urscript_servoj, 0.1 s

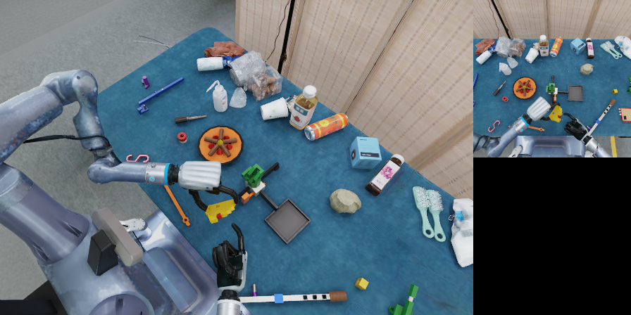R joints 21 -99 -12 -78 -102 71 121, 257 -104 140, 38 55 75, 74 31 -60, 88, tips -12 80 136, -21 152 144, -24 79 88, -41 80 79, -57 82 66. L joints -55 -95 7 -105 71 79 23, 303 -27 145, -10 -71 -70, 72 -53 44, 79, tips 4 83 138, 18 149 151, 19 78 80, 37 82 73, 54 83 64. Camera 181 -221 850, 32 34 -89, 73 -68 0
servoj([0.3579, -1.7244, -0.2037, -1.3685, -1.7804, 1.2356, 2.1156]) # right
rq_move(22) # right
set_thumb([-0.012, 0.080, 0.136]) # right
set_index([-0.021, 0.152, 0.144]) # right
set_middle([-0.024, 0.079, 0.088]) # right
set_ring([-0.041, 0.080, 0.079]) # right
set_little([-0.057, 0.082, 0.066]) # right
servoj([-0.9684, -1.6580, 0.1192, -1.8255, 1.2470, 1.3795, 0.4061]) # left
rq_move(44) # left
set_thumb([0.004, 0.083, 0.138]) # left
set_index([0.018, 0.149, 0.151]) # left
set_middle([0.019, 0.078, 0.080]) # left
set_ring([0.037, 0.082, 0.073]) # left
set_little([0.054, 0.083, 0.064]) # left

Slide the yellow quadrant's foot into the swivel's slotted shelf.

servoj([0.3589, -1.6880, -0.1976, -1.3890, -1.7729, 1.2255, 2.0627]) # right
rq_move(32) # right
servoj([-0.9791, -1.5763, 0.1497, -1.8528, 1.2394, 1.3451, 0.4067]) # left
rq_move(162) # left
